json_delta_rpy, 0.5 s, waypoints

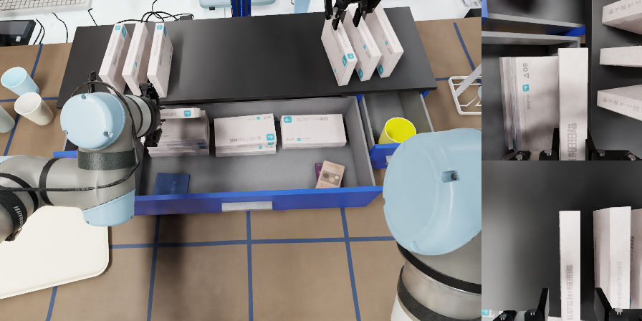R 758 -249 274, 0 0 -100, 13 -99 0, 45. L 578 191 204, 56 0 -83, 83 -1 56, 22. Camera 177 -20 808, 41 4 -91, -2 -100 -5

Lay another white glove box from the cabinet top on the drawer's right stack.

{"right": {"position": {"x": 0.7, "y": -0.1, "z": -44.6}, "rotation": {"roll": 0.0, "pitch": 0.4, "yaw": 0.1}}, "left": {"position": {"x": 21.8, "y": -5.5, "z": -31.1}, "rotation": {"roll": 0.0, "pitch": -0.5, "yaw": 1.0}, "grip": 0.11}}
